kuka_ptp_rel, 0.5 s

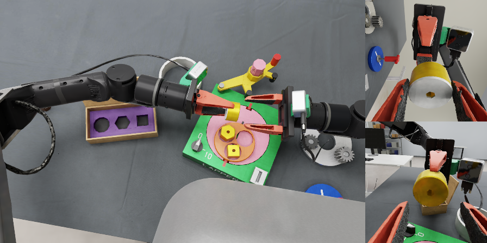R joints 12 136 -77 87 -33 -119, 390 -44 203, -5 100 -1, 100 5 5, 53. L joints -13 144 -83 -85 37 25, 385 12 212, -13 -99 1, 1 1 100, 41. Camera 160 73 787, 31 4 -95, 13 -99 0

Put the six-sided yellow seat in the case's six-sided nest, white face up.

R: PTP_REL {A1 10.46, A2 13.05, A3 -16.64, A4 -27.98, A5 -28.99, A6 -4.62}
R: GRIP(47.6)
L: PTP_REL {A1 -5.31, A2 -2.21, A3 -6.07, A4 13.96, A5 15.33, A6 23.28}
L: GRIP(27.0)
